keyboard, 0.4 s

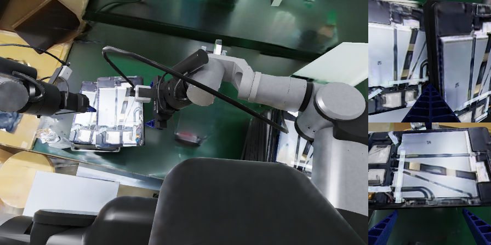R -127 678 215, -70 71 -5, -7 0 100, 103. L -300 673 209, 36 92 17, 93 -36 -1, 0. Camera 895, 0 97 24, 100 0 0

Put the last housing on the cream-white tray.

R> a18 f2 w3 e1 j2 x1 L> a19 f2 w5 e1
